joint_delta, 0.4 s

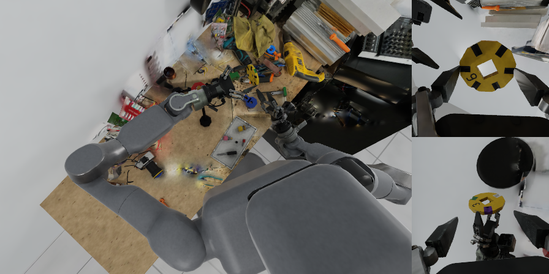R joints -102 44 12 112 117 23 -62, 336 -212 299, 83 27 48, 50 0 -87, 88. L joints -18 -57 79 -99 108 21 -20, 401 -189 329, 1 -100 -2, 100 1 1, 81. Camera 172 95 1094, 11 -5 -99, -39 -92 0

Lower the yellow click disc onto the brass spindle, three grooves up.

R502499499501500500502499 L499500496499499500499459
